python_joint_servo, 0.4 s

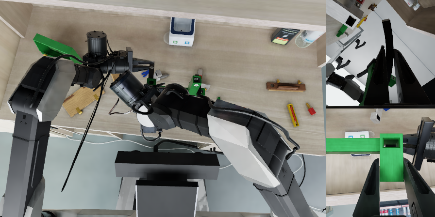R joints 59 131 -108 28 -42 -135, 365 38 198, 60 4 -80, 3 100 7, 26. L joints -16 142 -86 -31 -61 -98, 470 49 121, 13 -96 -25, 72 -8 69, 8. Camera 152 -2 830, 23 0 -97, 2 -100 0
right.servo_j([1.024, 2.291, -1.877, 0.484, -0.737, -2.361])
right.gripper.move(0.026)
left.servo_j([-0.283, 2.473, -1.503, -0.545, -1.060, -1.703])
left.gripper.move(0.008)

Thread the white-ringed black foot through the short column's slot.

right.servo_j([1.024, 2.291, -1.877, 0.483, -0.736, -2.362])
right.gripper.move(0.000)
left.servo_j([-0.294, 2.464, -1.503, -0.545, -1.057, -1.703])
left.gripper.move(0.000)
